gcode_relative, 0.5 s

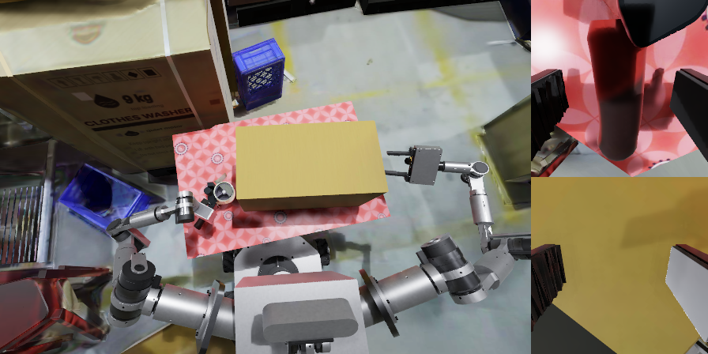R 399 -445 196, 23 94 -26, -77 1 -64, 72. L 263 324 51, -8 4 -100, -51 -86 1, 72. Camera 103 65 1116, 28 -2 -96, -7 -100 0

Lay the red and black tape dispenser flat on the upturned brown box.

T1 G91 G1 X0.0 Y0.0 Z0.0 A0.0 B0.0 C0.0 S71.7
T2 G91 G1 X-2.5 Y-0.2 Z-7.3 A-0.4 B-0.1 C-0.2 S72.0
